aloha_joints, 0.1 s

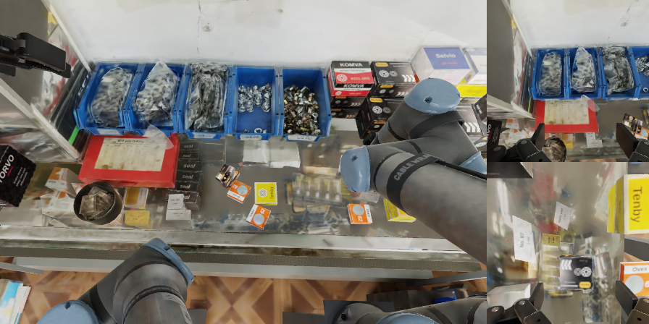R joints -79 -90 -135 -46 90 101, 394 -333 62, -1 0 -100, -100 0 1, 88. L joints -45 -53 -111 -86 69 42, 376 321 432, 48 -3 -87, -4 -100 1, 88. Camera 58 -10 734, 48 2 -88, 3 -100 -1
[-0.794, -0.921, -1.931, -1.501, 1.205, 0.738, 1.00, -1.375, -1.566, -2.353, -0.798, 1.573, 1.762, 1.00]

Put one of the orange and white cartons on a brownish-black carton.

[-0.794, -0.921, -1.931, -1.501, 1.205, 0.738, 1.00, -1.375, -1.557, -2.347, -0.811, 1.573, 1.762, 1.00]
